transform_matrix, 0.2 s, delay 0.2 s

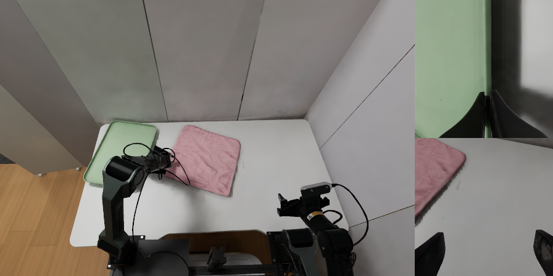R 131 -300 252, 76 5 -65, 16 -98 11, 83. L 348 292 35, 24 56 -79, -15 -78 -60, 6. Camera -105 23 981, 55 -4 -84, -3 -100 2
right matrix: 0.627 0.163 0.762 0.131 0.190 -0.980 0.052 -0.300 0.755 0.112 -0.646 0.252; gripper: 0.083
left matrix: 0.959 -0.150 0.241 0.348 -0.264 -0.784 0.562 0.292 0.105 -0.602 -0.792 0.035; gripper: 0.006

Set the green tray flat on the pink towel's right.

right matrix: 0.628 0.295 0.720 0.172 0.392 -0.919 0.035 -0.300 0.672 0.261 -0.693 0.256; gripper: 0.072
left matrix: 0.876 -0.288 0.387 0.302 -0.470 -0.690 0.550 0.260 0.109 -0.664 -0.740 0.073; gripper: 0.000
